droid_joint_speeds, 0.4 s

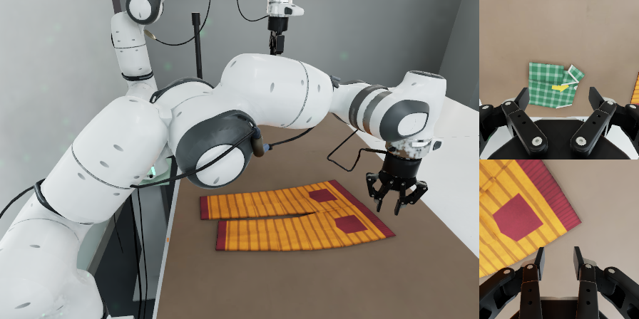R joints 6 42 13 -65 -10 108 -47, 725 -206 96, 0 0 -100, 92 -40 0, 40. L joints -1 -5 -2 -95 -1 89 0, 526 411 342, -4 -1 -100, 1 -100 1, 88. Camera 297 -800 595, 7 87 -49, 100 -8 0

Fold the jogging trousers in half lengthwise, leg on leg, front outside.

[0.01, -0.02, 0.00, 0.11, 0.01, -0.13, -0.01, 0.49, 0.00, 0.00, 0.00, 0.00, 0.00, 0.00, 0.00, 0.00]
